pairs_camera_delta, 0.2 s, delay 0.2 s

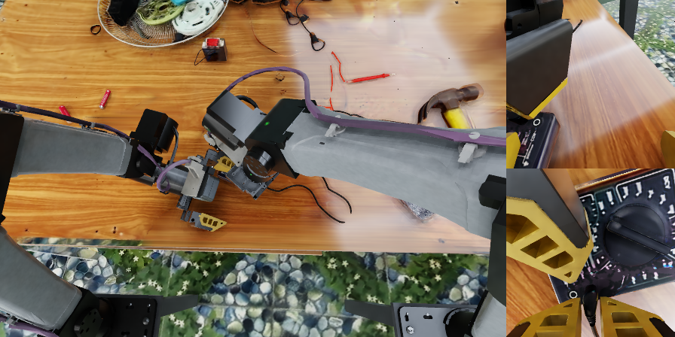R -2 15 570, -14 22 97, 66 -70 26, 8. L -48 55 567, 90 34 26, -28 93 -25, 93. Camera 572, -4 -38 -93

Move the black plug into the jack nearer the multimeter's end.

R: position x=-8 y=-14 z=-20 rotation rx=+1.4 ry=-1.9 rz=+0.7 grip=-8 | L: position x=-5 y=+7 z=+11 rotation rx=-1.6 ry=-4.4 rz=+0.8
